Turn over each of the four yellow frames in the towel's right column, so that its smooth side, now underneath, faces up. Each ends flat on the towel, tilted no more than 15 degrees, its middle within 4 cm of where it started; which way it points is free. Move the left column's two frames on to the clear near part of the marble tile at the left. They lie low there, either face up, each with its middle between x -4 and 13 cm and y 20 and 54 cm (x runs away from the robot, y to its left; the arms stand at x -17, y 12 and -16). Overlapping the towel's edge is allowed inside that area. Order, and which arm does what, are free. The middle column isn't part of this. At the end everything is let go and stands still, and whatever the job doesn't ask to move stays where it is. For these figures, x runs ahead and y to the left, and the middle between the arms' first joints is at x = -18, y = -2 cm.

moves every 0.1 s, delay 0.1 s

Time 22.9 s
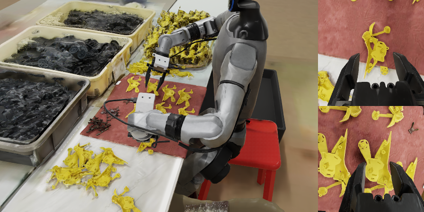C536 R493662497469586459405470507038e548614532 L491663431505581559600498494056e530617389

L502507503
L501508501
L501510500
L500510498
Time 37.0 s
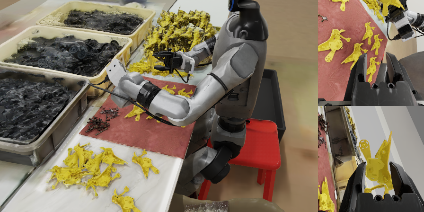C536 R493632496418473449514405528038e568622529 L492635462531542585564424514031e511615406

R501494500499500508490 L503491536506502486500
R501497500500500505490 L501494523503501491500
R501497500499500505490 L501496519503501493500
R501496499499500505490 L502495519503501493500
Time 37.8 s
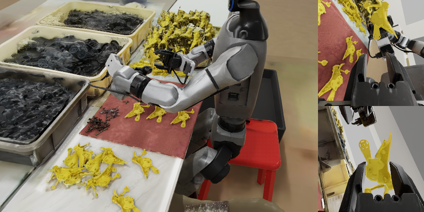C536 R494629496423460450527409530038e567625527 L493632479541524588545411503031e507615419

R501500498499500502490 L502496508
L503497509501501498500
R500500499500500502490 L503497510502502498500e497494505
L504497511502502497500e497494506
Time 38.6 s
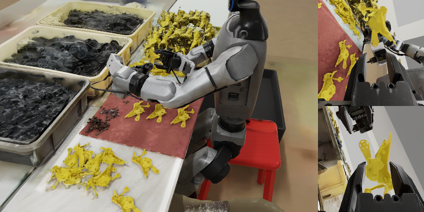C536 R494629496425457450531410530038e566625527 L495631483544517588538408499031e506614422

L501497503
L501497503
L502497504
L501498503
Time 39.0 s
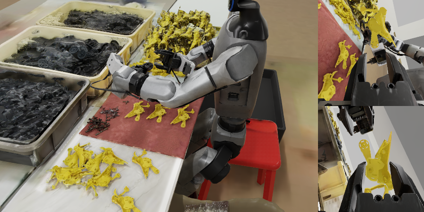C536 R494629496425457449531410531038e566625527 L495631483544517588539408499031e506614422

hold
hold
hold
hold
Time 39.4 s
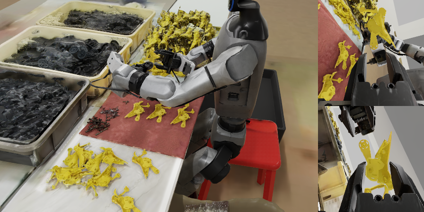C536 R494629496425457449531410531038e566625527 L495631484544518588539408499031e505613423

L501502506
L502503511
L501503511
L500502508
L501501507
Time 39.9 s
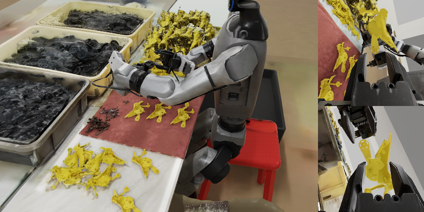C536 R494629496425457449531410531038e566625527 L496632487545518587538408499031e505614425

L502501508
L503501507
L504502507
L504502506
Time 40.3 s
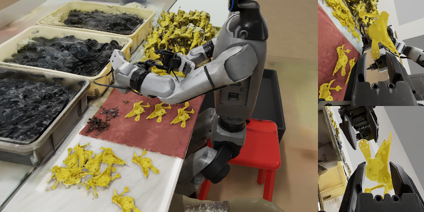C536 R494629496425457449531410531038e566625527 L496632490545518588539408499031e506614427

L503501505
L502501502
L502501501
L501501501501500500469
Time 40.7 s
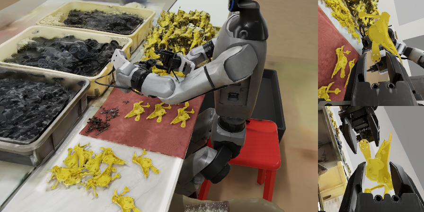C536 R494629496425457449531410531038e566625527 L497632491545518588539408499031e506615428

L501500501501500500469
L501500500501500500484
L501500500501500499486
L501500500500500500486
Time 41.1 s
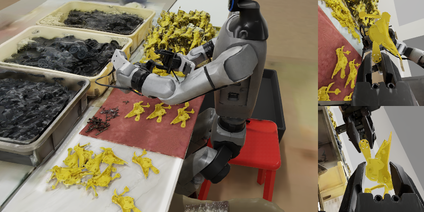C536 R494629496425457449531410531038e566625527 L497632491544518588539408499015e506615428

L501500500500500500486
hold
hold
hold
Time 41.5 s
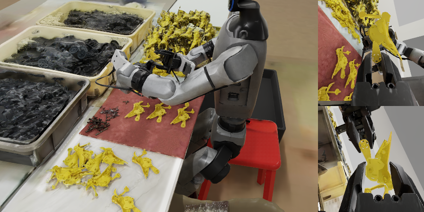C536 R494629496425457449531410531038e566625527 L497632491544518588539408499015e506615427

hold
R501500501500501500520
R501501501500500500520
R506503504500500500516
R511507508
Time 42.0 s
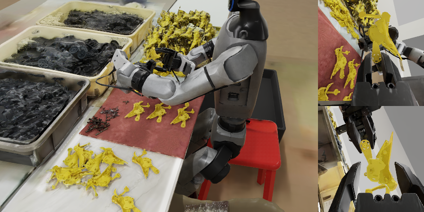C536 R494629496425457449531410531055e566625527 L498632491545518588539408499015e506615428

R511507507500500498500 L498500499500500502490
R508506505500500495500 L497500497499500503490
R508506504500500488500 L496501494499502508490
R509506505499500483500 L494501491498503512490
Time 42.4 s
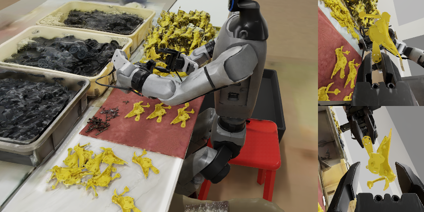C536 R497631498424460449527409530056e569624528 L497632491545518588540408499015e506615427

R511506505498500480500 L493502490498504515490
R512507504498500479500 L492502489498504516490
R513508502498501478500 L491506491498504516490
R512509501498501478500 L491509493498504516490
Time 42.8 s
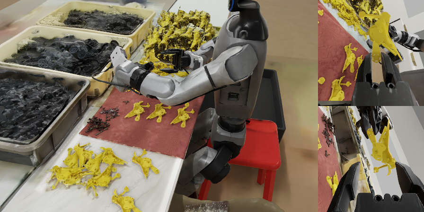C536 R502635499416481449503405531056e576619531 L495633487545527585554416498015e505614425

R511509500499501479500 L492513496498504516490
R512510499499501479500 L492514498497503516490
R512511498499501478500 L493514500497503517490
R512512497499501478500 L494515502498503517490
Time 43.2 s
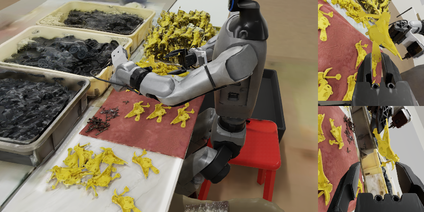C536 R506639499414504450478408532056e581612533 L493638486543536583567426497015e505613424

R512512497499501478500 L494515503498503517490
R512513496499501477500 L495516503498503516490
R512513495499501477500 L496516504497504516490
R512514495499501477500 L496516504497504516490
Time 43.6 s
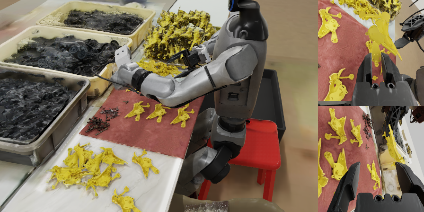C536 R511643497418527450454417532056e583606535 L492643487539545580580440495015e506614424

R513514495499501477500 L496516504498503516490
R513515494499501476500e501494501 L497516504498503516490
R513516493499501476500e499498501 L497515505498504516490
R512515494499502477500 L497514505498504517490
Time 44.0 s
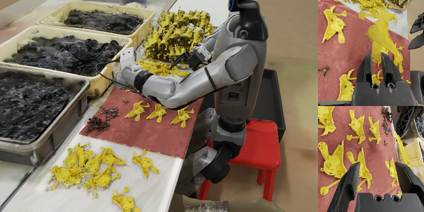C536 R515647494428548449433434533056e582603536 L491648489534553577589454492015e506616425

R513515494500501476500 L497515505498504517490
R514517494500501475500 L497515505498504517490
R515518494500501475500 L496515504498503516490
R515519494500501475500 L497515504498503516490
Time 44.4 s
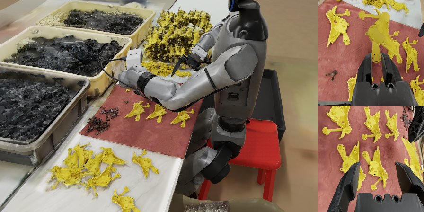C536 R517651492443565449418454534056e579604537 L491654490528560575595471488015e507617425

R514519494499501476500 L497514503498503515490
R513517496500501479500 L497512503498503514490
R512515498500501482500 L497510502499503512490
R509511500501501489500 L498506502499502508490
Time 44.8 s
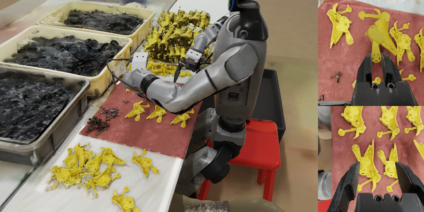C536 R521656489460576449409476534056e574607537 L490658491521566572598486485015e508619425

R507509500500501490500 L498505501499502507490
R505510500500501488500 L498506501499501508490
R504510500500501486500 L498507501499502510490
R505509501501501489500 L497505500499501508490
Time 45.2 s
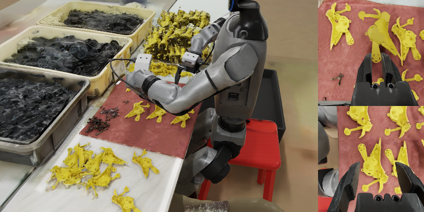C536 R522659488470580448407488535056e570609537 L491661492517568571598493483015e509620425

R505509502501501491500 L496504499499501507490
R504508502501501492500 L497504499500501506490
R502505502500501494500 L497503499500501505490
R502503503501501497500 L497501500500500503490
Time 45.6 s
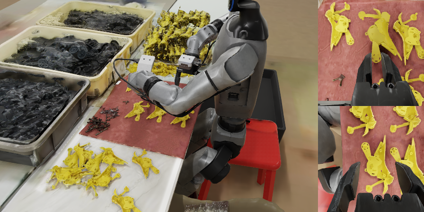C536 R523661488478583448406497535056e567611536 L490662492514569571598499481015e509621424

R501502502 L497500499
R500502502 L497500499
R500501502 L497500500
L497500500
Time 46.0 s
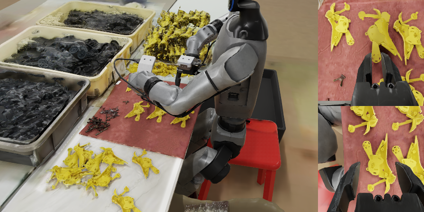C536 R523661488480584449406499535056e566611536 L490662492514569571598501480015e509621424

L498500500
hold
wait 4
R498505499 L500505500
R497508498 L500510500
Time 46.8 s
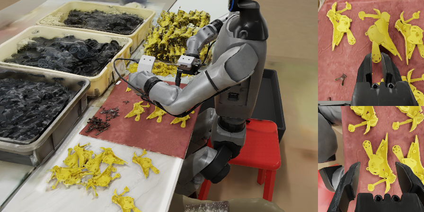C536 R523661489480584449406499535056e566611536 L490662492513570571598501481015e509621424

R497510497 L500512499
R497508496 L500511499
R498507496 L501510499
R499507497 L501510500
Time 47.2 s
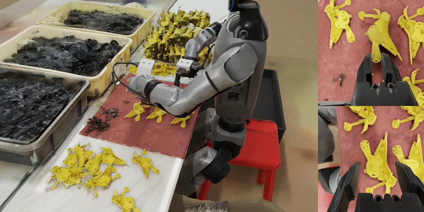C536 R523665488480584450407499536056e566613535 L489666492512569571598501482015e510622425

R499507498 L502510500
R500506498 L501509499
R500503498 L502505500
R500501497 L502504499
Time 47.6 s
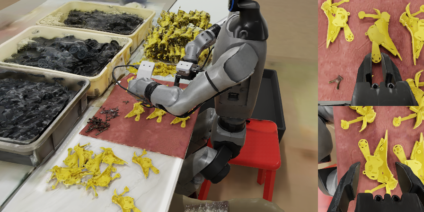C536 R522667488480584450407499536056e566614535 L489668492512569572598502482015e511623426

R500500497 L502503498
R500500497 L502503498
R500500498 L502503498
L502503498
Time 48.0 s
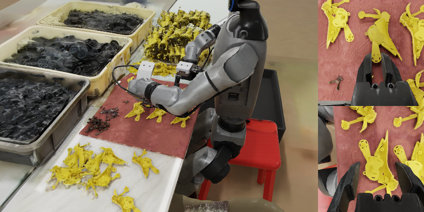C536 R522667488480584449407499536056e566614535 L489668492512569572598502481015e511623426

L502503498
L502503499
L501502499
hold
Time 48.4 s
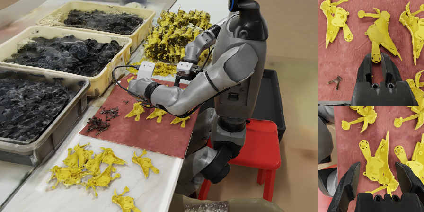C536 R522667488480584449407499535056e566614535 L489668492512569571598502481015e511623426

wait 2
R500502500
R500504500
R500503500500500500460 L500501500500500500516
R500502500500500499460 L500501500500500500516
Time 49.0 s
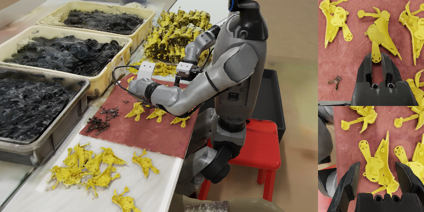C536 R522667487480584449406499535049e565615535 L490669492512569571598502481016e511623426

R501501501500500499460 L500499501500500500512
R501501501500500499462
R501501501500500499462
R501501502500500499462
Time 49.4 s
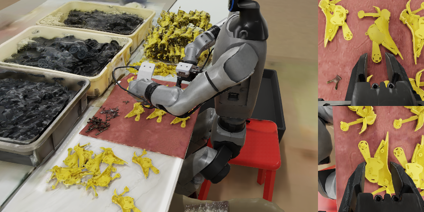C536 R522667487480583449406499535039e565615535 L489669492512570571598502481029e511623426

R502501501
R501498501 L500495499
R501495501 L500491498
R501493501500500502490 L499489498502500498500
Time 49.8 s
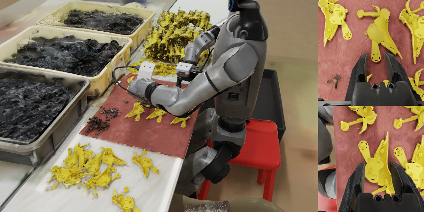C536 R522667487480584449406499535039e565615535 L490669491512570570598501481029e511623426

R499491500499499506490 L500488501503499495500
R497487499497498512490 L499484500505498489500
R495483498495497518490 L498480497506497484500
R492478498494496522490 L497476493507496481500
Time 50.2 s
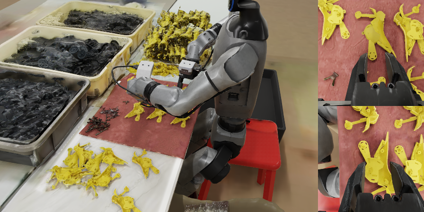C536 R523665488476582447406494534039e569612536 L491666490519568571598492482029e510622425

R489474496494495524490 L498474491507495480500
R488472496494495525490 L500473490507495479500
R489472496494495525490 L502473490507496479500
R488473497494495525490 L503473489507496479500
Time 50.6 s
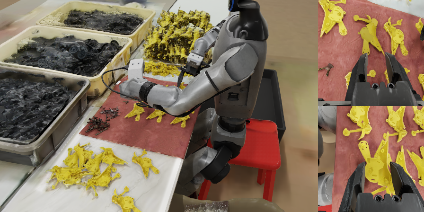C536 R521658488459570441409473531039e575608536 L492659486531557576594468485029e509620423

R488474498494495525490 L503474489507496479500
R489474499495495524490 L504474489507495479500
R490475499495495524490 L504475489508495478500
R490475499495495523490 L505475488508495478500
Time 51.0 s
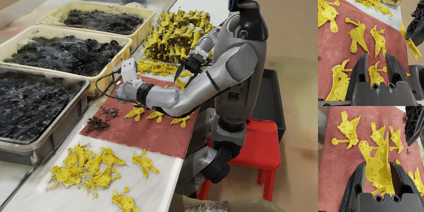C536 R518650487445552435419450529039e579607536 L495652482541543580583445487029e509619420

R490476499494495523490 L507475488508496479500
R490476498494495523490e503513494 L507476487507496479500
R491477499494496522490e501516493 L508475488507497479500
R490477500494496523490 L508475489507496479500
